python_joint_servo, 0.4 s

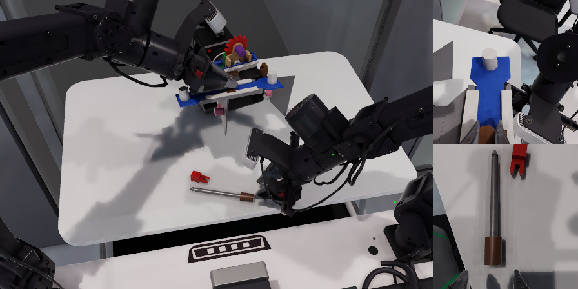R joints 45 69 18 -2 -13 -20, 160 -93 46, 23 55 -80, 92 -39 0, 29. L joints -37 88 68 -24 43 22, 251 -39 237, -6 -86 -50, -96 -8 26, 15. Camera -271 78 698, 64 -12 -76, -19 -98 0
right.servo_j([0.786, 1.203, 0.311, -0.042, -0.224, -0.344])
right.gripper.move(0.029)
left.servo_j([-0.637, 1.536, 1.188, -0.423, 0.756, 0.376])
left.gripper.move(0.015)

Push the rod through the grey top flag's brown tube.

right.gripper.move(0.030)
left.servo_j([-0.692, 1.680, 1.310, -0.319, 0.680, 0.204])
left.gripper.move(0.000)
